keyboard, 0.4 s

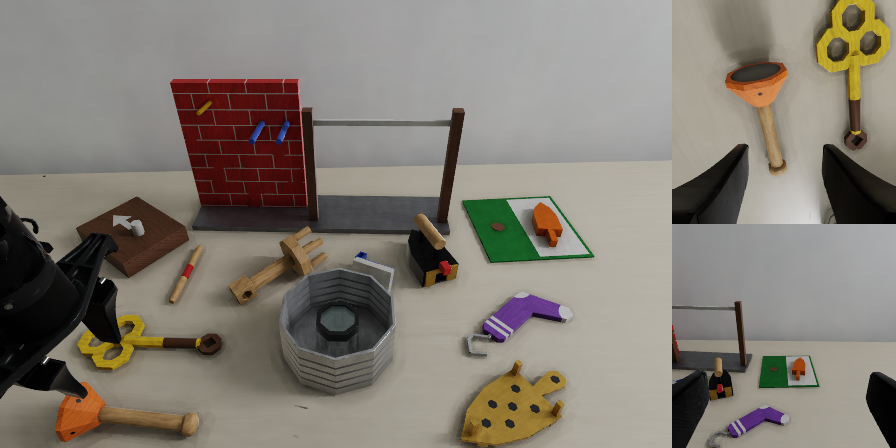R 279 217 185, -1 7 100, 100 0 1, 100. L -231 345 245, 6 99 13, 24 -14 96, 47. Camera 452, -1 62 78, 100 2 0

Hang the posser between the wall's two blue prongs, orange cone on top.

L> d4 f20 s1 k2 q2 j1 x1
